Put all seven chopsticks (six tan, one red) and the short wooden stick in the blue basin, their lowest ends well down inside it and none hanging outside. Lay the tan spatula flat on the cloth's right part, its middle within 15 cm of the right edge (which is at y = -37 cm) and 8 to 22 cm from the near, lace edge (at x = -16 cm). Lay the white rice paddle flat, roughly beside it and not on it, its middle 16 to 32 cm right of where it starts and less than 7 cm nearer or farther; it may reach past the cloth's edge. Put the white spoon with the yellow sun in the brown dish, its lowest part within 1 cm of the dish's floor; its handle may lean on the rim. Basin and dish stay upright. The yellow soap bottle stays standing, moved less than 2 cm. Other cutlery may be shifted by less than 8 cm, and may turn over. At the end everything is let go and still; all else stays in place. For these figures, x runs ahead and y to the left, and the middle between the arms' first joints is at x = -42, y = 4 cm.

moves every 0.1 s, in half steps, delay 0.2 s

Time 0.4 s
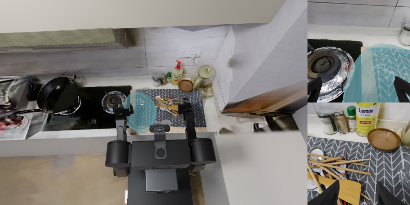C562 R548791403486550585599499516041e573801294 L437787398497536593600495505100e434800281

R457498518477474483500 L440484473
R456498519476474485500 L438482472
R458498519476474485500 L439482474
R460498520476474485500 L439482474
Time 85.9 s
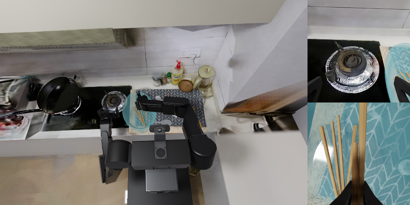C562 R472809400494599515593500538014e543743375 L414781388496536593600497506099e417793271

R490532488
R490532488
R490532485
R490534485
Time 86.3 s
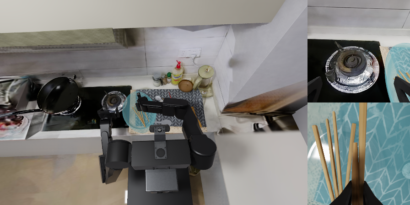C562 R472813400494599515593500538014e543746374 L414781388496536593600497506099e417793271

R490532485
R490526485498500499514
R491520486498500499513
R491516486498500499511
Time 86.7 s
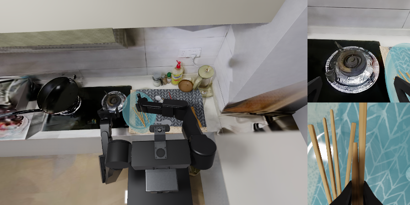C562 R472816400494599514593500537014e542747373 L414781388496536593600497506099e417793271

R491516486
R490516485
R490516485
R492512489
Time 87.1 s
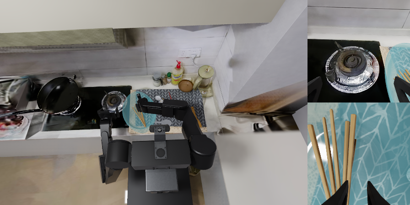C562 R472817400494599515593500537025e542748373 L414781388496536593600497506099e417793271

R497508496
R500504500
hold
hold
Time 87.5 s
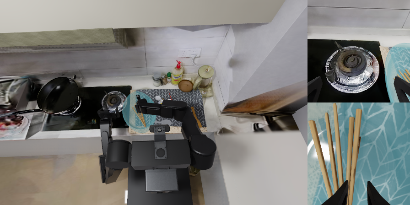C562 R471818399494599514593500538025e541749372 L414781388496536593600497506099e417793271

hold
R498472499500498500500
R500444500500496500500
R503402504505492503500
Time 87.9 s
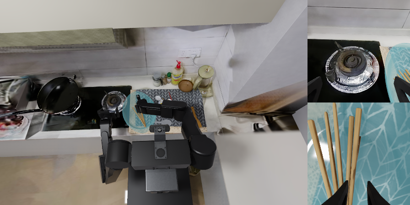C562 R471819398495599513593500537025e541748372 L414781388496536593600497506099e417793271

R509372514509490505500
R551388516507490504500
R583414515505492503500
R597454509503494504500
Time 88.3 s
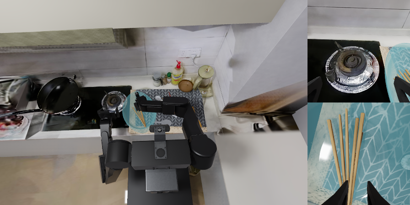C562 R471803397494599514591500541025e544740376 L414781388496536593600497506099e417793271

R588474506503494504500
R575482499503494504500
R573484498503494504500
R579486501503494504500e583476492
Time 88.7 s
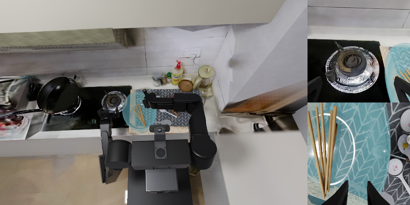C562 R488797399493599515590499544025e562735378 L414781388496536593600497506099e417793271

R582488503e585476489
R586486505503496499500
R581486505504494500500
R581486505504494500500
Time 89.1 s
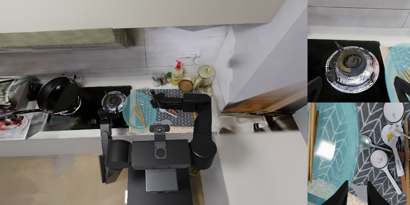C562 R502798399491599515588501547025e576733376 L414781388496536593600497506099e417793271

R584486504504496502500
R584486504504496502500
R582488503
R579500501504498502500
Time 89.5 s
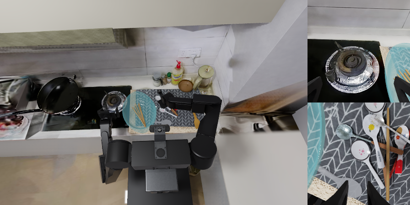C562 R517798399490598516586500550025e590731371 L414781388496536593600497506099e417793271

R575510499504496502500
R573516496
R549534492e537522470
R524542493e515530481
